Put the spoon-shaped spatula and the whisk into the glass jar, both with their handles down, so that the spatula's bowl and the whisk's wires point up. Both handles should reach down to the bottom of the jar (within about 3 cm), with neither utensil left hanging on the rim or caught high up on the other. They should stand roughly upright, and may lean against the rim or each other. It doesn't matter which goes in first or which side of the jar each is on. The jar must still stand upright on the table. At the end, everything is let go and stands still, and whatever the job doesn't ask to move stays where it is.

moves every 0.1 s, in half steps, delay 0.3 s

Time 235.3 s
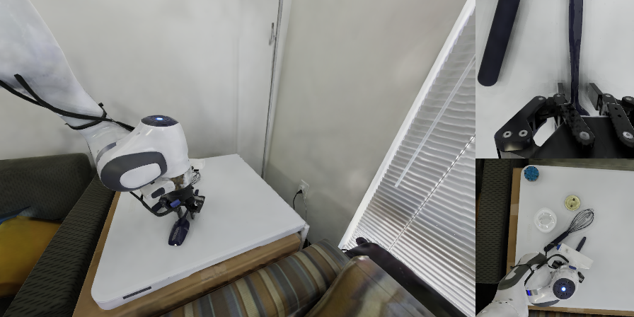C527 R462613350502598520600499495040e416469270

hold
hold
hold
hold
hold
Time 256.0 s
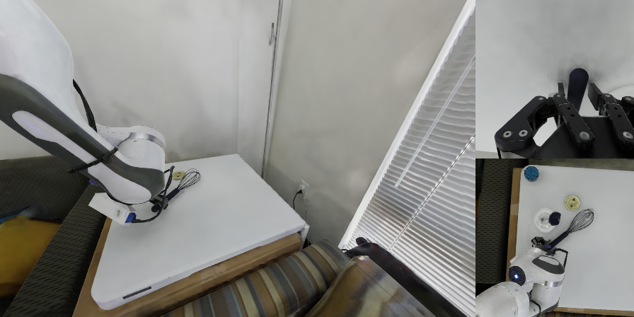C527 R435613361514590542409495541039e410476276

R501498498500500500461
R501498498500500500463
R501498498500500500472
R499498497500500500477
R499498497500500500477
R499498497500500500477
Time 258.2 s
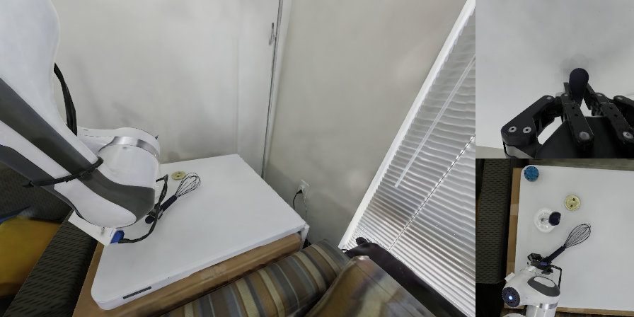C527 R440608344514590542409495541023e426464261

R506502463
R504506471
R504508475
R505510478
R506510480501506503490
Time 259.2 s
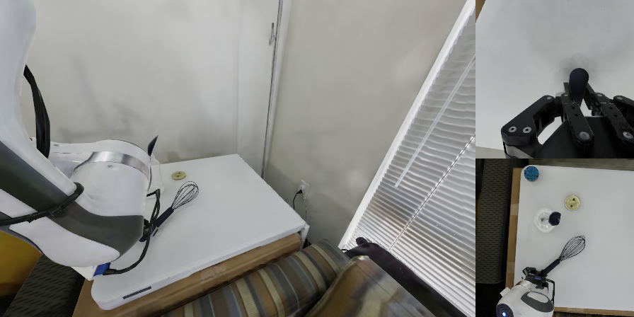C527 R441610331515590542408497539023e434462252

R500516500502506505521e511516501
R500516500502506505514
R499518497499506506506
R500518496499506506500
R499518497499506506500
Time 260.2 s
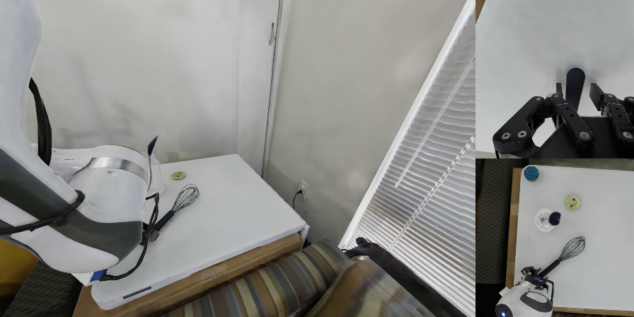C527 R441612330514590542409495542044e435463251

R497496501
R496498500
hold
hold
hold
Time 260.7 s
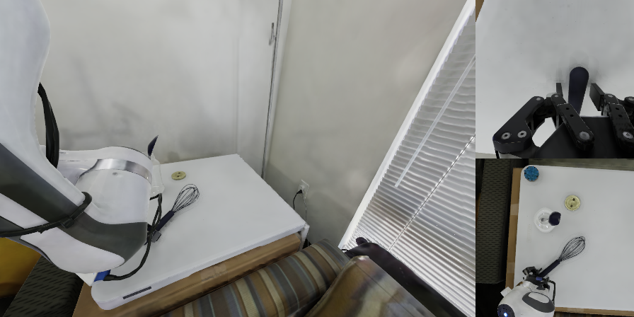C527 R442612330514590542409494542044e436464252

hold
hold
hold
hold
R503496499
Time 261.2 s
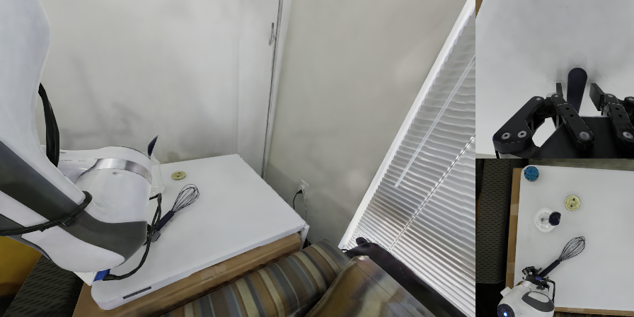C527 R441613330513590541409494542044e435464252

R500470491501500498509
R496444482501500498509
R498422486499500488540
R502406488496498478535
R504412500493498469533
R503422511492496464524
R507436522489496460516
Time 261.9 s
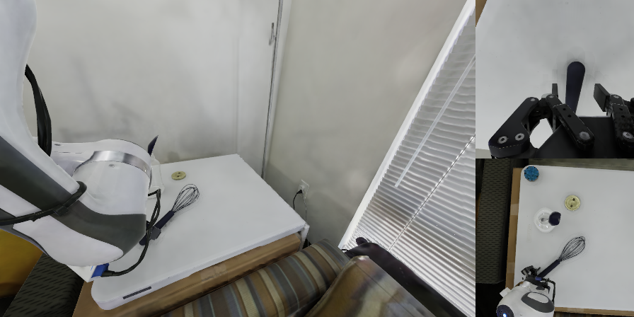C527 R442608330514590542409496541059e433460252

R514448521486496457508
R525456522481496459500e428466508
R530458525475496460500e444474505
R535460525469496473500
R532472508471498483500
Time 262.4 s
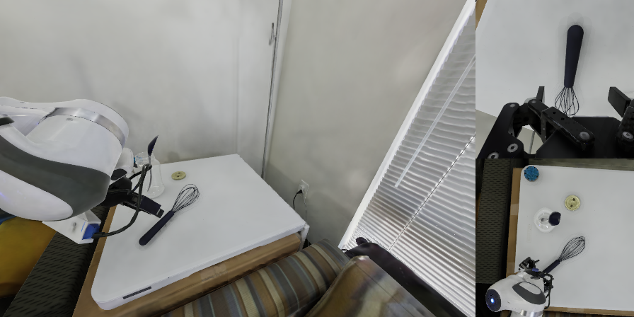C527 R442595337531587539409514540088e415450256

R535472511467498490500
R537480515466500500500
R531488509468500506500
R524492515465500516500
R519502503469498516500
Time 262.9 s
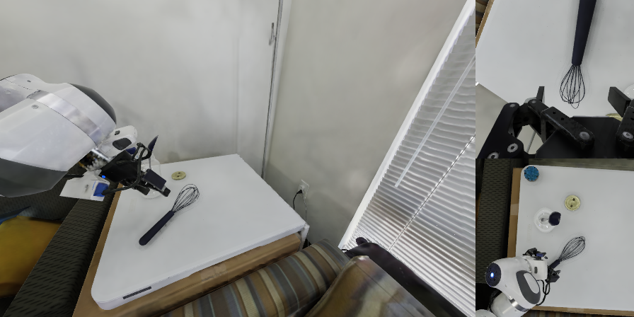C527 R446588346542586528412530538088e409447257

R517508506467500525500
R516516508467502533500
R511524506471502530500
R507526508473502535500
R503530506472502537500
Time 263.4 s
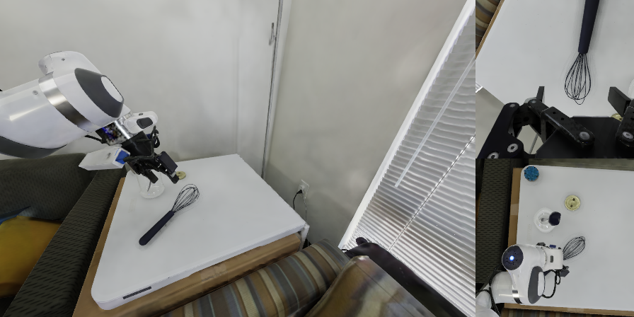C527 R450582352536592514411529536088e412448256

R499530506474502538500
R498528508474502541500
R496528507476502542500
R493526505476502542500
R490524506479502541500
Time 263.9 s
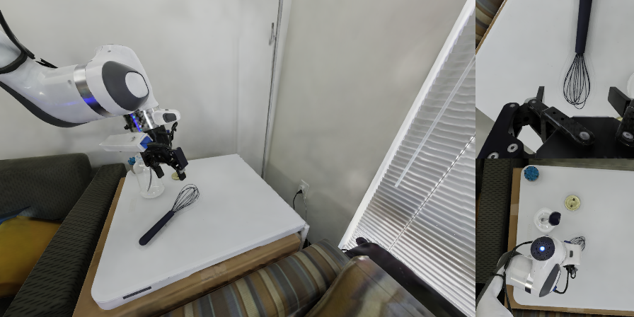C527 R453581355521598501409519537088e419453257

R488524505482502540500
R486522502485500533500
R486522497491498527500
R483520494493496521500
R479516489493494519500
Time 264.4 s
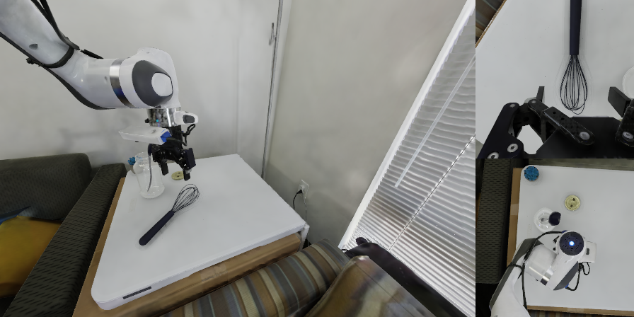C527 R454582358505599491409508541088e424461260

R479512485494494517500
R479510485494494517500
R485510485495494513500
R492508489497496510500
R497506494
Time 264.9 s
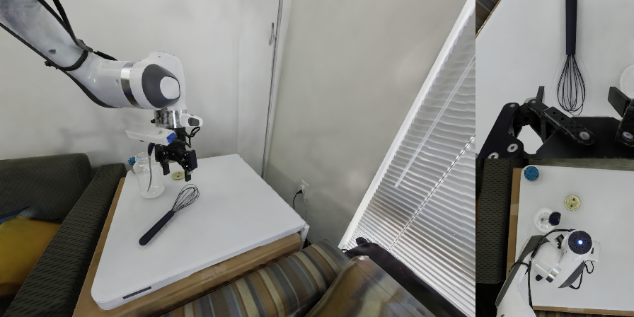C527 R454583359499599489409504541088e426465261

R496502498
R497500501
hold
hold
hold
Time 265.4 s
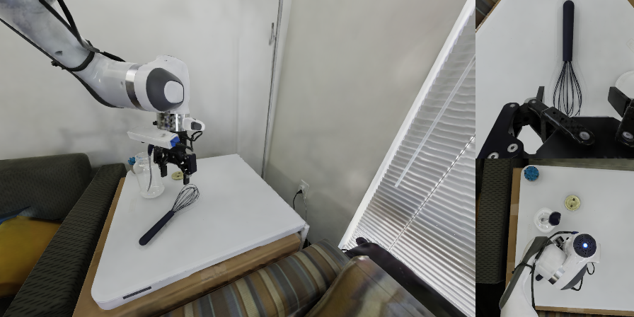C527 R453585357494599487408499539088e428467261

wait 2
R510520516
R517542536
R517542536
R524562546
R528574550
R531570550
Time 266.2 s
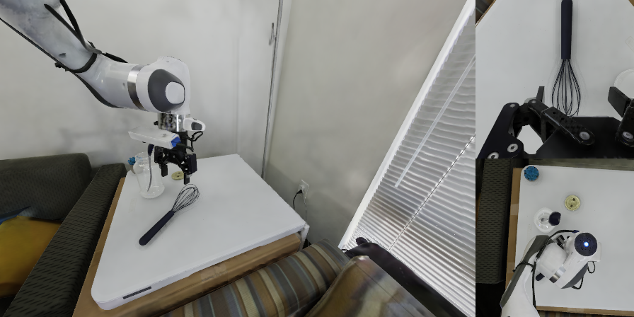C527 R453586359493599487408498540088e428469262

R530576547498498495500
R528574542499498493500
R526568536499498493500
R523560525499498493500
R520550517499496493500
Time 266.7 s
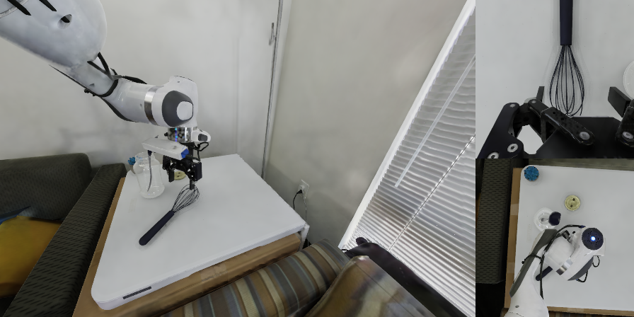C527 R454597366491599487409497540088e428483268

R519542512499496493500
R517534506499496493500
R515528506499498493500
R514524503499498493500
R514524503499496493500
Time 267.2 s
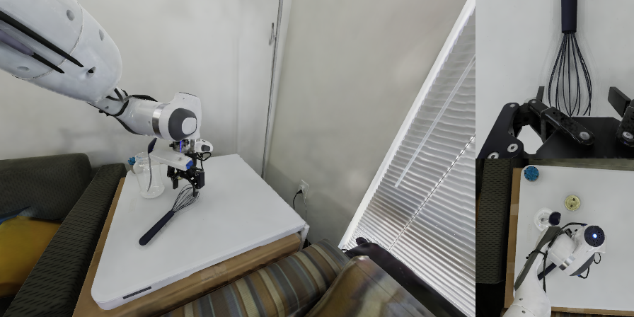C527 R455607369491599487409497540088e427493272

R514524503499496493500
R514522503500496491500
R514518503500496491500
R513512505500498491500
R514508507502498492500
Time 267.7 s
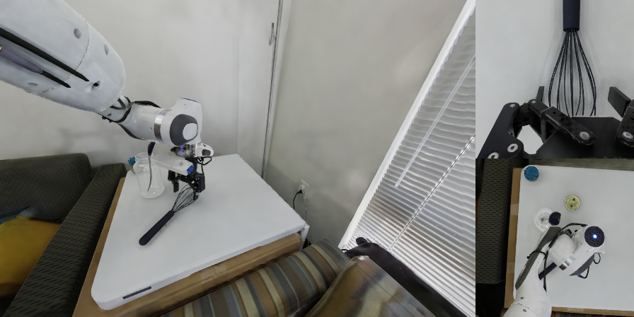C527 R456610368491599487409497540088e427497272

R514506507502498492500
R514506507502498492500
R512508506501498494500
R506506505
R504506505
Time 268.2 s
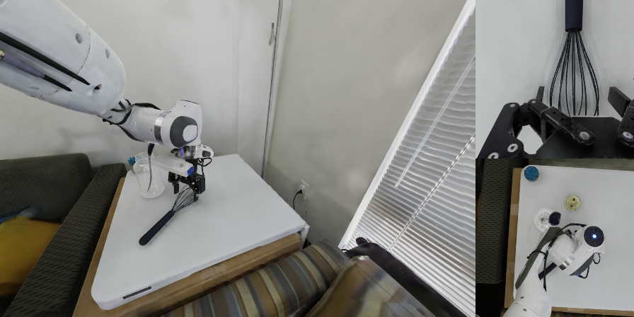C527 R456611368492599486408498540088e427498272

R503504504
hold
hold
hold
hold
